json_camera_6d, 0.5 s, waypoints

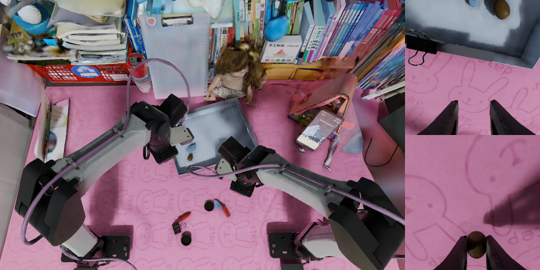R 130 159 784, 1 38 92, 40 -85 35, 16. L -122 56 753, -2 38 93, 52 80 -32, 26. Camera 822, 0 -37 -93
{"right": {"position": [0.130, 0.159, 0.784], "rotation": [-0.916, -0.368, 0.161, 0.401, -0.848, 0.346], "gripper": 0.016}, "left": {"position": [-0.122, 0.056, 0.753], "rotation": [0.856, -0.473, 0.209, 0.517, 0.796, -0.315], "gripper": 0.026}}

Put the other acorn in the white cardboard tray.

{"right": {"position": [0.128, 0.147, 0.761], "rotation": [-0.919, -0.368, 0.140, 0.393, -0.854, 0.340], "gripper": 0.003}, "left": {"position": [-0.122, 0.055, 0.747], "rotation": [0.852, -0.486, 0.197, 0.524, 0.793, -0.312], "gripper": 0.025}}
